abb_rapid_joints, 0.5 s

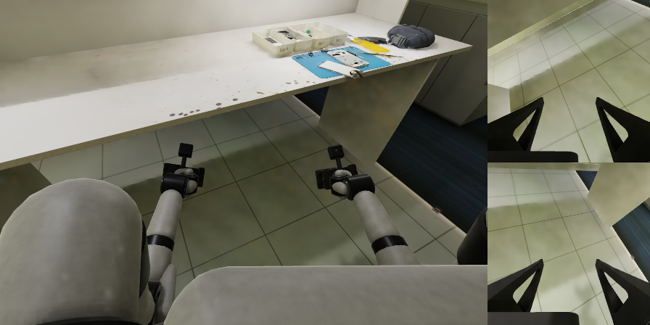R joints 6 15 -1 -98 1 40 -1, 592 -265 -298, 75 -9 -66, 4 -98 18, 89. L joints 5 13 0 -98 0 40 0, 598 275 -290, 75 13 -64, -1 -98 -20, 89. Torso joints 398. Base. Camera 63 62 317, 69 0 -72, 0 -100 0
T_ROB_R: MoveAbsJ [5.8,14.5,-1.0,-98.3,0.8,40.2,-0.8], vmax, fine, tool0;
T_ROB_R: g_MoveTo 89.1;
T_ROB_L: MoveAbsJ [5.2,13.5,0.2,-98.2,0.0,40.3,0.2], vmax, fine, tool0;
T_ROB_L: g_MoveTo 89.1;
Set_torso [398.0];
Set_base [0.0,0.0,0.0];

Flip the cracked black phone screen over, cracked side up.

Set_base [14.3,-19.4,2.2];
